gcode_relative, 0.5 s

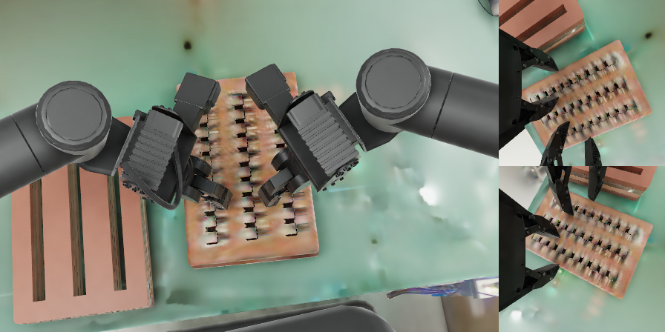R 328 -88 35, -2 11 -99, 41 -90 -11, 69. L 332 61 34, -2 -11 -99, -46 -88 11, 68. Camera 148 -20 873, 25 0 -97, -13 -99 -3

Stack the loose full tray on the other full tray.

T1 G91 G1 X-3.0 Y-7.5 Z-13.6 A-0.7 B-0.4 C-0.3 S65.1
T2 G91 G1 X-1.4 Y5.3 Z-13.4 A0.4 B-0.1 C-0.4 S64.8
